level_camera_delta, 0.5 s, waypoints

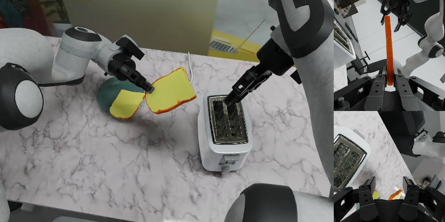R 164 573 367, -56 77 -30, -56 -62 -55, 49. L -50 662 454, 67 -18 -72, -42 -89 -17, 11. Camera 931, 0 87 50, 100 0 0

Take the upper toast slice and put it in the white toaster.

R490490537482520516499 L531484479502503489490
